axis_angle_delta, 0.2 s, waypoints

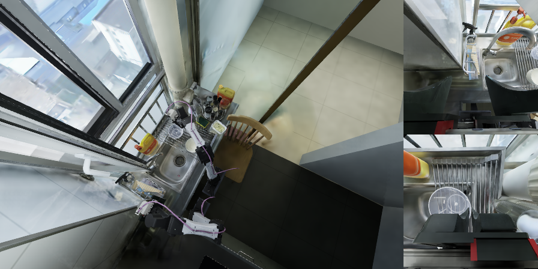R 447 -374 136, 61 2 -79, 2 -100 -1, 5. L 274 180 309, 85 0 -53, 0 -100 1, 87. Camera 60 -47 1349, 15 -27 -95, -88 -48 0

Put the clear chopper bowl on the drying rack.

right position: -0.5 0.6 -4.8; rotation: 0.60 0.79 -0.10 4.0; gripper: 0.0
left position: 0.0 0.0 0.0
